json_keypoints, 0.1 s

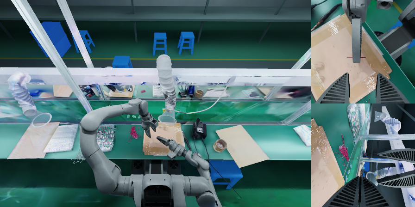R 397 -16 139, 59 79 -17, 12 12 99, 1. L 411 35 190, -14 -21 -97, -82 57 0, 60. Camera -111 11 1214, 64 0 -77, 0 -100 0
{"right": {"points": [327.0, -111.2, 159.2, 396.0, -17.1, 129.0, 398.5, -14.6, 149.6]}, "left": {"points": [427.9, 60.8, 305.8, 377.7, 58.1, 189.8, 443.4, 12.5, 190.0]}}

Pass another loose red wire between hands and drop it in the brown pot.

{"right": {"points": [317.9, -138.8, 158.4, 389.6, -46.8, 128.7, 392.9, -45.2, 148.3]}, "left": {"points": [428.1, 62.4, 307.0, 377.1, 60.8, 190.9, 444.2, 13.8, 191.0]}}
